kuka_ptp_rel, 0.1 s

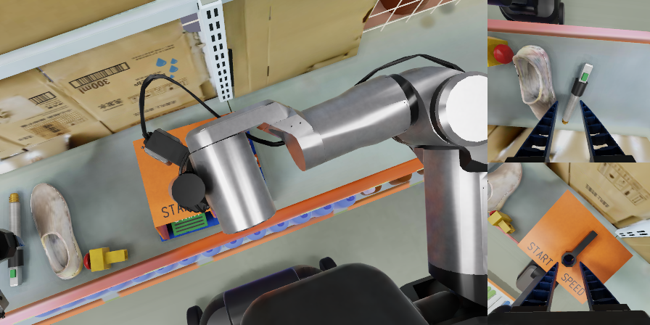R joints -109 -42 70 -108 -94 82 -38, 327 45 148, 19 17 -97, 68 -74 0, 42. L joints -93 103 -99 -96 -70 -70 75, 335 455 64, 2 -3 -100, -12 99 -3, 40. Camera 205 11 846, 18 -6 -98, -33 -94 0

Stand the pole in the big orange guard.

R: GRIP(41.4)
L: PTP_REL {A1 0.02, A2 0.22, A3 -0.48, A4 -0.21, A5 -0.37, A6 0.14, A7 2.82}
L: GRIP(40.0)
